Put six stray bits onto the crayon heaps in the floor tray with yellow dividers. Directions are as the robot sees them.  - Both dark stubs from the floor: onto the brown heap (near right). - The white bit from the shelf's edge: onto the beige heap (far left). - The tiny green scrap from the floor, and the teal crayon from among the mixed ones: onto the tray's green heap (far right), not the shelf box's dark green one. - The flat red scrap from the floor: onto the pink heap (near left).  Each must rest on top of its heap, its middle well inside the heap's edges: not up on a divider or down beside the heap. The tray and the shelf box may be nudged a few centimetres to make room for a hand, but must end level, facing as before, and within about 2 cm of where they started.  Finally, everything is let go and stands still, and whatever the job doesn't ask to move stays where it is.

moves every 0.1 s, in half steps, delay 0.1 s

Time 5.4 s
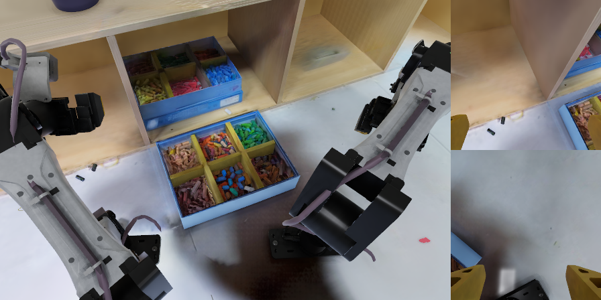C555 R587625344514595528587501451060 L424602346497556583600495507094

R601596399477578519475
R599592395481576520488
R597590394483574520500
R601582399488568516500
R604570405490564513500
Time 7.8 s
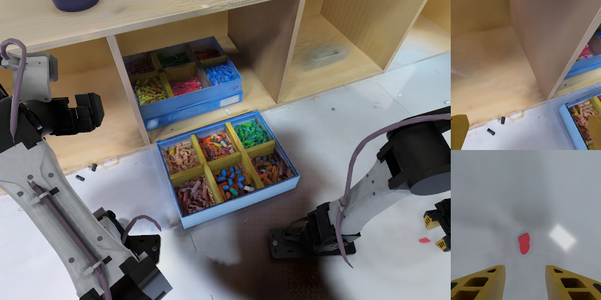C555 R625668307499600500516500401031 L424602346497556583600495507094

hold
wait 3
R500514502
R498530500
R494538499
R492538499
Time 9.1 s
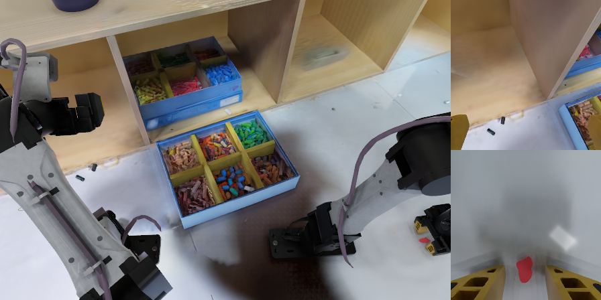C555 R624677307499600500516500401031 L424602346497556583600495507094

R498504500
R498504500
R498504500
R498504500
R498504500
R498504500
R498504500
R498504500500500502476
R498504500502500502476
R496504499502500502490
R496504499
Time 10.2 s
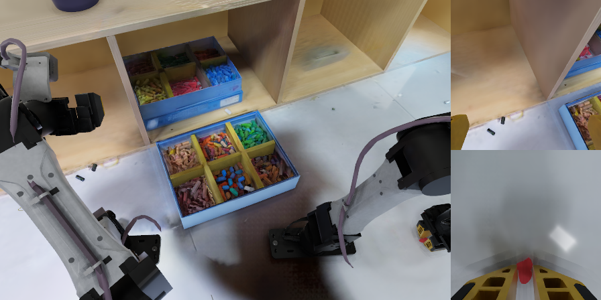C555 R625677307499600500516500401011 L424602346497556583600495507094

R496504499
R496504499
R496504499
R496504499
R496504499
R496504497
R496504497
R496504497
R496504499
R496504499
R508476499499496496490
R518448499499494490490
R509412505499482490490
R510376514500470484490
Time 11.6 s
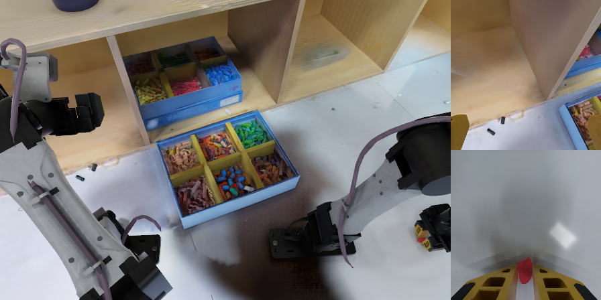C555 R622676307495600500517500401011 L424602346497556583600495507094

R472372543502448482490
R430390567504432486490
R395428588503418490490
R378462594503412492490
R371480597503406494490
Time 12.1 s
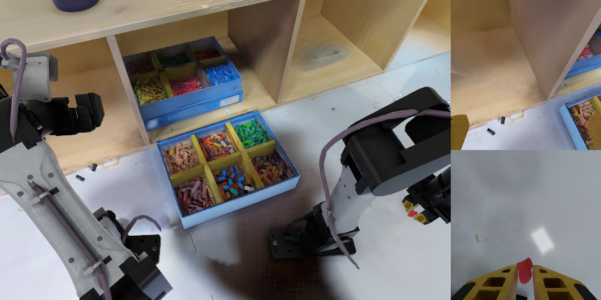C555 R608658319498600499553500415011 L424602346497556583600495507094

R369482597503402494490
R372482595503402494490
R372482593505404495490
R368474591509404495490
R365464588511404495490
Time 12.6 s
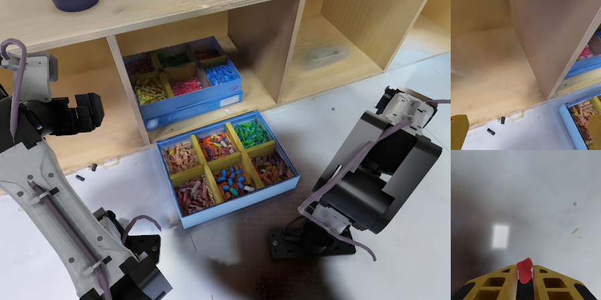C555 R579656341500600499597500474011 L424602346497556583600495507094

R354464561513404496490
R347462541514404498490
R341470510508404499490
R337476494504404501490
R332476485508406503490
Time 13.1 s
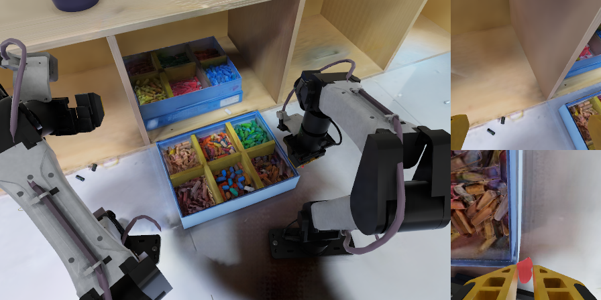C555 R545654348501600498587500549011 L424602346497556583600495507094

R327476482509408505490
R326474474509408507490
R322472471509408509490
R325472466507414509490
R325472464507418509490
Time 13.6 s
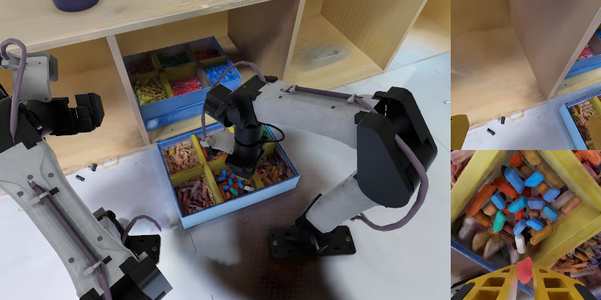C555 R510654340503600499534501594011 L424602346497556583600495507094

R341486466507430509490
R355498470505440509490
R410536477501456504490
R454568485500468502490
R489568492500480500490
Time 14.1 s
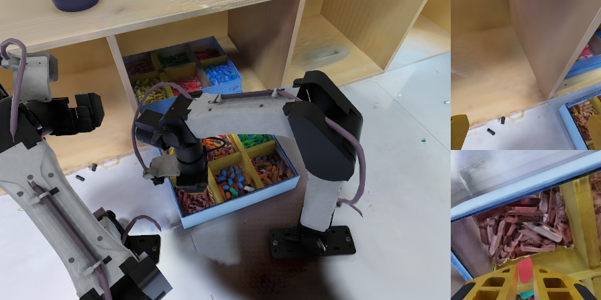C555 R482659333501600500492500600011 L424602346497556583600495507094

R505560491499488496490
R503536494500494500490
R498520498500500502490
R496508497
R496506497
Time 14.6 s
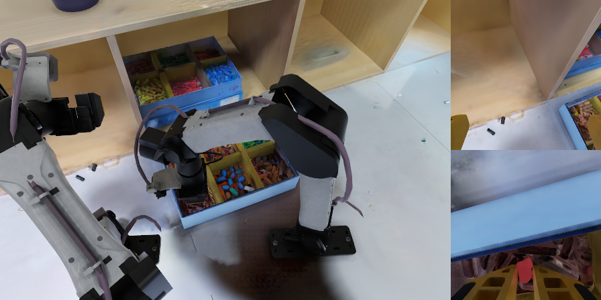C555 R482670332502600500488501599011 L424602346497556583600495507094

R496502497
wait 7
R496500497500500502514
R496500497500500502510
R498500498502500502507
R498500502
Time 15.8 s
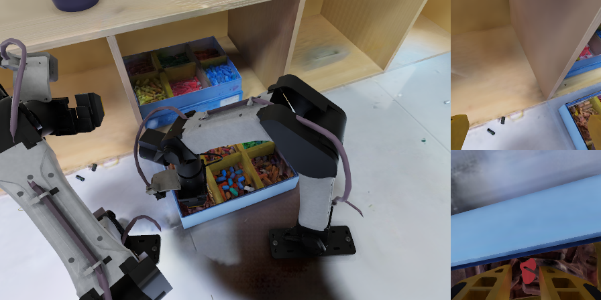C555 R482670331502600499487502599020 L424602346497556583600495507094

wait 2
R489478505503500506500
R481456507505500511500
R481436507505500511500
R481416509506500513500
R486386512502518516500
R494366513495538520500
R525390511492570517500
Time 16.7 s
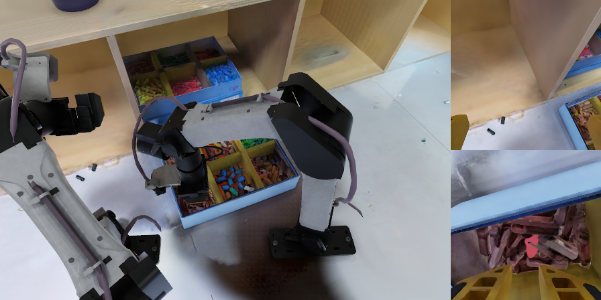C555 R484662331505600497490503599020 L424602346497556583600495507094

R555426508486596514500
R566456507484610514500
R568474505482614516500
R560484502484608516500
R554488503485600518500
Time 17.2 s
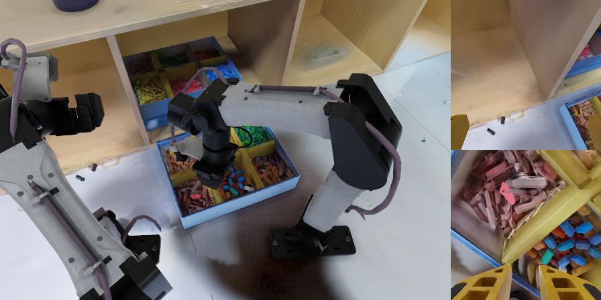C555 R497653334496600491548510587020 L424602346497556583600495507094

R544500502488586516500
R536510501490572515500
R523524497491548509500
R513530496490530503500
R505520497496514499500
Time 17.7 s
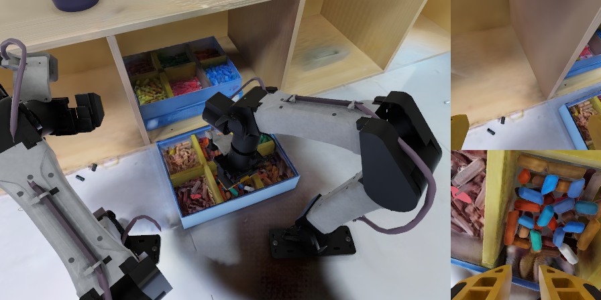C555 R506658334486599490582517555020 L424602346497556583600495507094

R502512500500504498500
hold
R499498504
R499494504
R499494504
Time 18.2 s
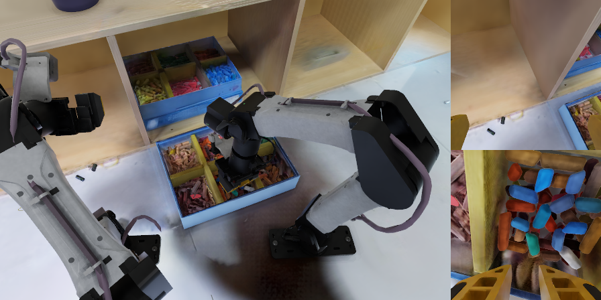C555 R506661334487599489584517552020 L424602346497556583600495507094

R499494504
R499494504
R499494504
R499494504
R500494502
R498494502
R498494502
R498494502
R498494502
R498494502
R498494502
R498494502
R498496502
R500496502
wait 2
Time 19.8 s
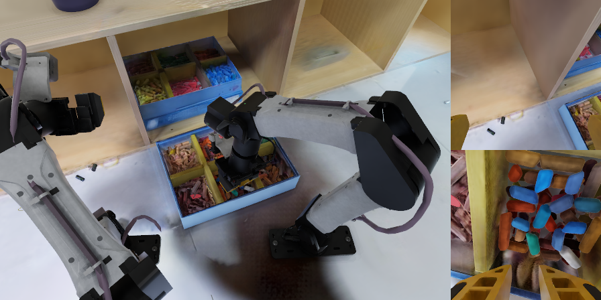C555 R506660334487599489584517552020 L424602346497556583600495507094

R502514500
R504528501
R508540497
R513546494
R511542493
R509540493
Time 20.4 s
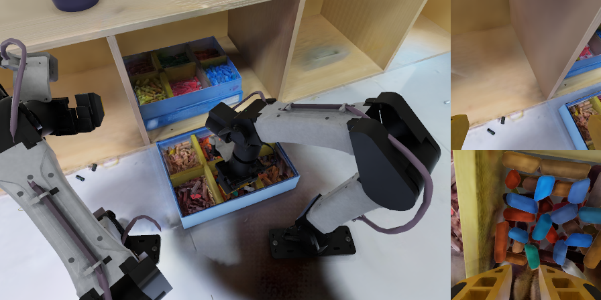C555 R506665335484598491583518552020 L424602346497556583600495507094

R509532493497500495500
R509526493497500495500
R509520493497500495500
R509516495495500495500
R509514495495500495500
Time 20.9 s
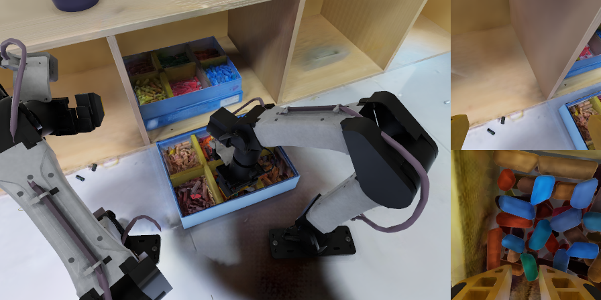C555 R506668335484598492583518552020 L424602346497556583600495507094

R509514495495500495500
R507514495497498495500
R507514495497498495500
R507514495497498495500
R507514495497500495500
R509514495497500495500
R509512495
R506510497
R505510497
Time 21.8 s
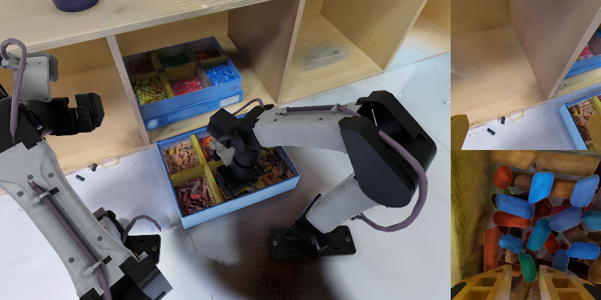C555 R506668334485598491584517552020 L424602346497556583600495507094

R505508497
R505508497
R505508497
R505508497
R505508497
R504508499
R504506499
R504504499
R502504498
R502504498
R502504498
R502504498
R502504498
R502504498498500498485
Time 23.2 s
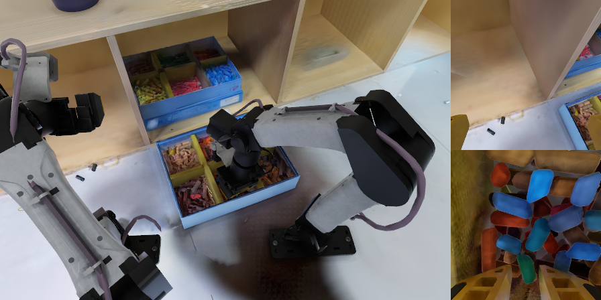C555 R507669334486599491584517552020 L424602346497556583600495507094

R502504498498500498485
R502502498498500500495
hold
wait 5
R495470505504498503490
R488438511507500507491
